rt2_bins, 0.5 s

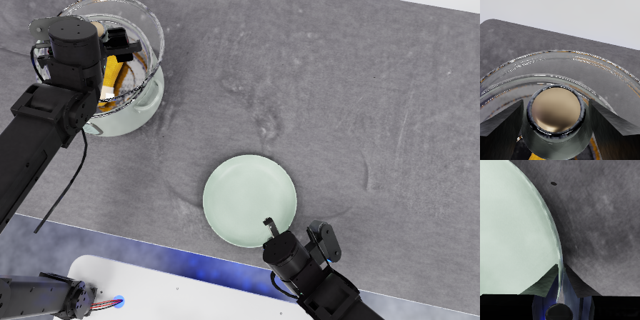R 192 -55 30, 37 34 -86, -66 -55 -50, 4. L 482 344 213, 81 33 -49, 37 -93 -2, 56. Camera 141 3 806, 26 5 -96, 20 -98 0

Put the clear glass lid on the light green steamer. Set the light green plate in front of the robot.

0 128 128 128 128 128 128 255 115 141 126 129 128 128 211
